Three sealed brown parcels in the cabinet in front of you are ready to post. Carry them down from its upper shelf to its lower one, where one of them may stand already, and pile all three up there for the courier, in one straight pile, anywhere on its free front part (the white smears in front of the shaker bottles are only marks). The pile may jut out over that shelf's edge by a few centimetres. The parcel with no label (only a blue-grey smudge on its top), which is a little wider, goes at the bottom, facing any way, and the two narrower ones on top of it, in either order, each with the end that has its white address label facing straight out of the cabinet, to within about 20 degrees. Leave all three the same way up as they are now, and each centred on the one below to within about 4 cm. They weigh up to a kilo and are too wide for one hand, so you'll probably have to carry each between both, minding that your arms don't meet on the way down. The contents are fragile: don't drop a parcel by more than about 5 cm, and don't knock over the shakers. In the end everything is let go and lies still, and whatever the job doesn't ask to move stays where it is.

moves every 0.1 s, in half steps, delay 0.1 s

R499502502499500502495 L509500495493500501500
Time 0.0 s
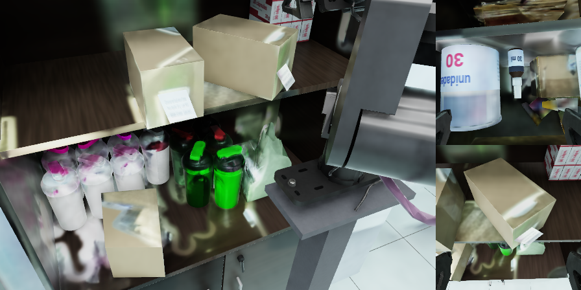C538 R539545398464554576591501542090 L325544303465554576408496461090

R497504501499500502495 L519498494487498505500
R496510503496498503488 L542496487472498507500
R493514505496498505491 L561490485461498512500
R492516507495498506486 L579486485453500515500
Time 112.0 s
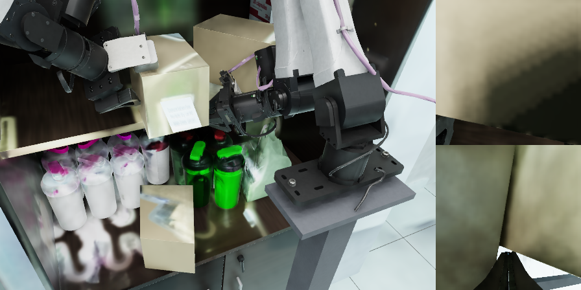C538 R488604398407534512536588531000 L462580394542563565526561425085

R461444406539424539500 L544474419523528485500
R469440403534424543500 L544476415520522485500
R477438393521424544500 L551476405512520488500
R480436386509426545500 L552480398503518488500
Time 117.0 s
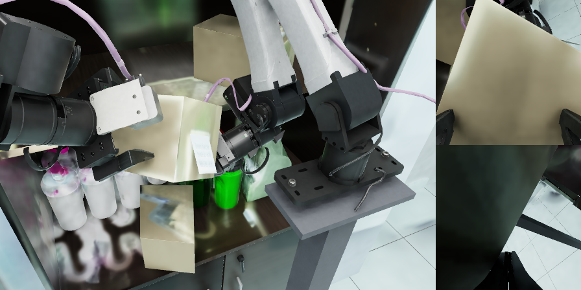C538 R484613363416534458500577563000 L475577355558550564529560426085

R493498488515492505500 L498512495507492499500
R494500484515492505500 L498512495507492499500
R495502482515492505500 L497514492507492499500
R494500486513492504500 L497512496505492498500
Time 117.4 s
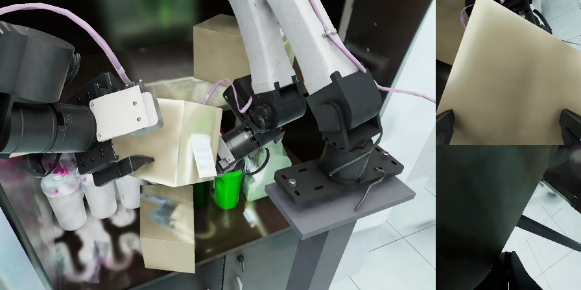C538 R484614362416535459499575566000 L475578352558549566529563428085

R493498488512492503500 L496510503504492497500
R494496490509492504500 L497508505501494498500
R494496490509492504500 L497506505501494498500
R494494490507492504500 L497506505501494498500
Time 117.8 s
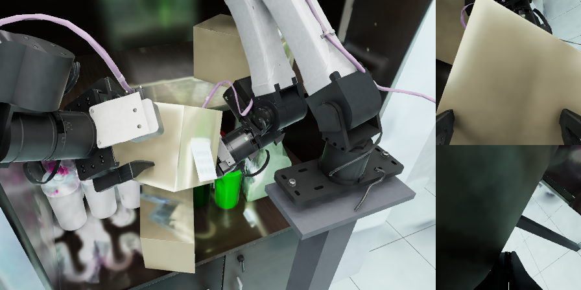C538 R484614362416536460500574567000 L475579352557548567530564429085

R494494490509492504500 L497506505501494498500
R492494489507492504500 L497506505501494498500
R492494489507492504500 L497504505501494498500
R494494490507492504500 L497506505501494498500
R494494490509492504500 L497506505501494498500
R494494490507492504500 L497506505501494498500
R494494490507492504500 L497506505501494498500
R494494490509492504500 L497504505501494498500
R496492485509488509500 L500500504505490498500
R501490480511484514500 L501496503509484500500
R505498471516482512500 L503504490511476501500
R509506464518480509500 L503512479513468500500
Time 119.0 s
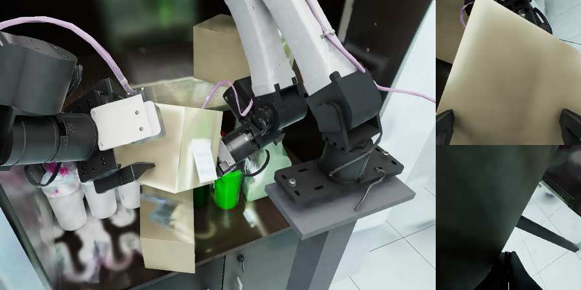C538 R484614362416536459497572570000 L476579350554548569529566431085

R513516460521480503500 L504524473512462499500
R513524460522480500500 L500532473512458499500
R512532466522480495500 L494542475509454500500
R510536469521482493500 L492548480505454498500
